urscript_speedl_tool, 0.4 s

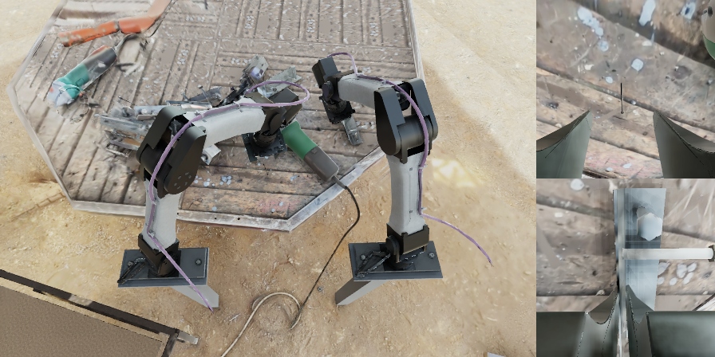R 228 840 648, 28 86 42, 91 -38 17, 5. L -24 807 493, -12 94 32, 95 1 31, 57. Camera 862, -1 89 46, 100 2 0

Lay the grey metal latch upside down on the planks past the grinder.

speedl(in_tool([0.015, 0.004, -0.024, 0.00, 0.00, 0.08]), a=5) # right
rq_move(108) # right
speedl(in_tool([-0.015, -0.002, 0.026, -0.01, -0.01, 0.00]), a=5) # left
rq_move(183) # left
